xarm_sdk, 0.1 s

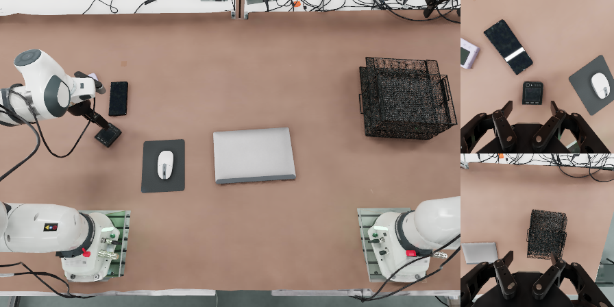R 554 -545 424, -5 -1 -100, 1 -100 1, 88. L 393 534 95, -7 -7 -100, -54 -84 9, 88. Camera -48 35 1022, 32 1 -95, -1 -100 -1
right.set_servo_cartesian([554.2, -545.0, 423.6, 179.5, 3.1, 0.8])
right.set_gripper_position(850)
left.set_servo_cartesian([393.3, 534.2, 94.8, 174.6, 1.0, -32.9])
left.set_gripper_position(850)

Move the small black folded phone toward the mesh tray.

left.set_servo_cartesian([389.1, 534.0, 70.8, 174.2, 0.2, -35.3])
